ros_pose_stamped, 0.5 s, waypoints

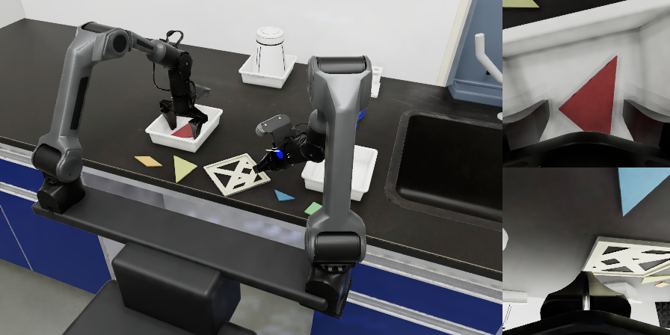R 324 -61 44, 36 65 -67, -87 49 0, 0. L 403 236 19, 0 1 -100, 18 98 1, 83. Camera -515 -365 730, 72 30 -62, 39 -92 0
right_pose: {position: {x: 0.3242, y: -0.0609, z: 0.0436}, orientation: {x: -0.464, y: 0.788, z: 0.205, w: 0.350}}
right_gripper: {position: 0.0000}
left_pose: {position: {x: 0.4033, y: 0.2358, z: 0.0189}, orientation: {x: -0.091, y: -0.996, z: -0.005, w: 0.001}}
left_gripper: {position: 0.0830}

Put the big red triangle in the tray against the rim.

right_pose: {position: {x: 0.3242, y: -0.0609, z: 0.0440}, orientation: {x: -0.463, y: 0.788, z: 0.206, w: 0.350}}
left_pose: {position: {x: 0.4101, y: 0.2389, z: 0.0105}, orientation: {x: -0.096, y: -0.995, z: -0.004, w: -0.002}}
left_gripper: {position: 0.0836}
